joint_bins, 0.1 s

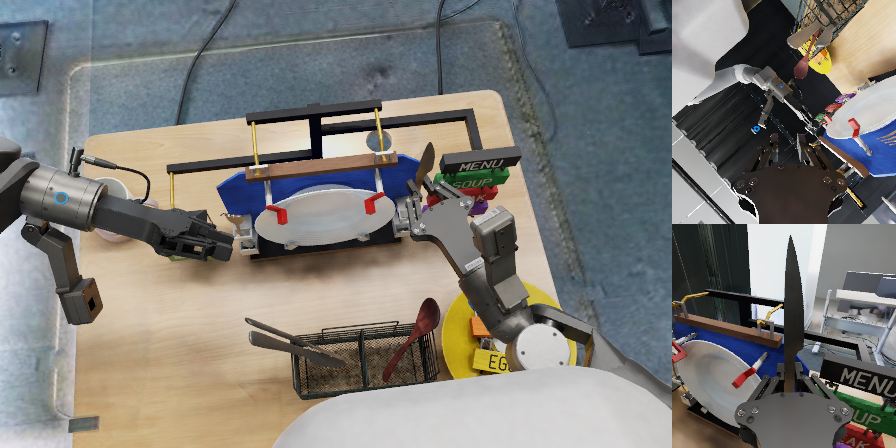R joints -7 53 -48 -123 24 -9 -36, 395 -109 239, 93 35 -4, 36 -93 8, 13. L joints -91 66 112 -90 99 -33 77, 316 144 309, -32 -90 -31, 66 2 -75, 25. Camera 96 43 912, 36 -5 -93, -13 -99 0

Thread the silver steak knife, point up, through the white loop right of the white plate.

128 127 129 128 133 128 128 0 128 128 128 128 128 128 129 90
